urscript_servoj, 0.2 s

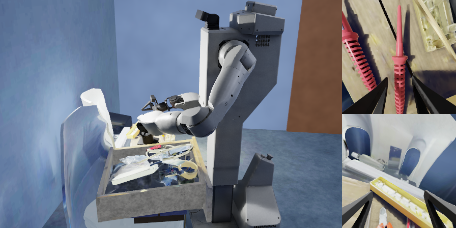R joints 30 -13 2 126 7 -26 -1, 449 -245 135, 94 -1 -34, 10 -95 30, 89. L joints 51 51 -85 -105 0 23 61, 429 109 38, -15 -30 -94, -91 42 1, 42. Camera 496 1798 879, -10 -93 -34, -99 10 0
servoj([0.5309, -0.2246, 0.0311, 2.1945, 0.1193, -0.4517, -0.0260]) # right
rq_move(2) # right
servoj([0.8977, 0.8941, -1.4842, -1.8248, -0.0085, 0.3978, 1.0589]) # left
rq_move(136) # left

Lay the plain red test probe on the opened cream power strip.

servoj([0.8857, 0.8907, -1.4848, -1.8162, -0.0107, 0.3832, 1.0407]) # left
rq_move(134) # left
